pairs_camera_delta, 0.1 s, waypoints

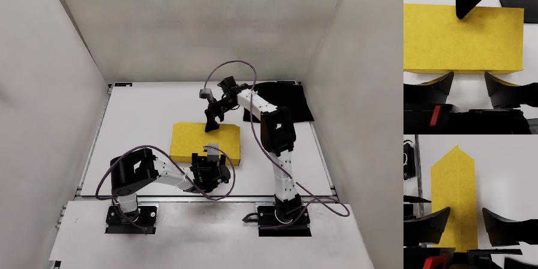R 27 -54 1028, -79 41 46, 13 -62 77, 83. L 28 115 977, 7 -57 82, 100 4 -5, 85. Camera 946, -2 -54 -84

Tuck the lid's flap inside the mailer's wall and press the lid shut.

R: position x=+4 y=+8 z=+1 rotation rx=-4.4 ry=-0.1 rz=-0.3 grip=+1 | L: position x=+0 y=+0 z=+0 rotation rx=+0.1 ry=+0.3 rz=+0.7 grip=+1
